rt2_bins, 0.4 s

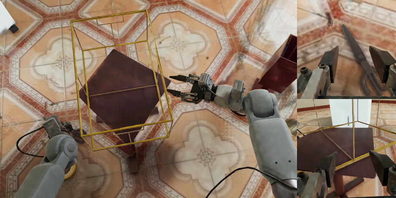R 560 -9 333, 21 96 -19, 98 -21 0, 50. L 429 419 78, 47 39 -79, 63 -77 0, 45. Camera 127 4 1186, 39 6 -92, 14 -99 0

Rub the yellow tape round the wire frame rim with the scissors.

0 132 144 123 128 128 128 128 142 139 100 129 127 146 145
